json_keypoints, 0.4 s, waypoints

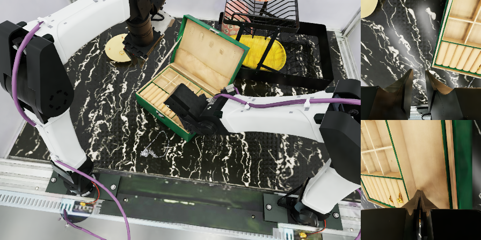R 236 42 53, 63 13 -76, -59 -55 -58, 0. L 349 193 152, 31 8 -95, -44 -87 -22, 19. Camera -121 8 679, 47 6 -88, 12 -99 0
{"right": {"points": [159.7, 26.4, 144.9, 241.6, 47.3, 59.1, 229.7, 36.2, 47.4]}, "left": {"points": [311.5, 183.8, 265.7, 340.8, 176.4, 148.0, 357.6, 210.2, 156.4]}}

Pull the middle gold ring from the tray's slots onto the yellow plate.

{"right": {"points": [158.0, 24.2, 139.8, 238.1, 43.5, 52.0, 226.1, 32.0, 40.8]}, "left": {"points": [262.0, 111.2, 241.0, 256.8, 92.0, 121.1, 277.9, 123.7, 121.2]}}
